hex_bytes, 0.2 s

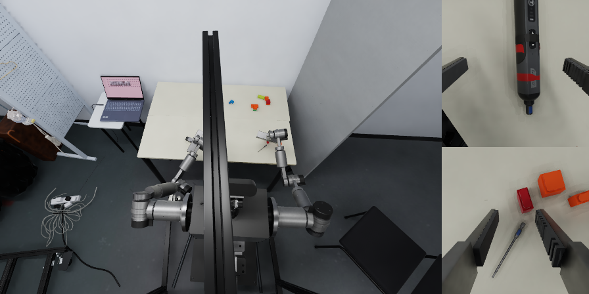R 344 1255 760, 16 88 44, 94 1 -34, 35. L -188 1266 730, -16 90 41, 45 -31 84, 92. Camera 1338, 0 87 48, 100 0 0

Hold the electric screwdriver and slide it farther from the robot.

8008008008008008009B579B88781A7CA83A774000
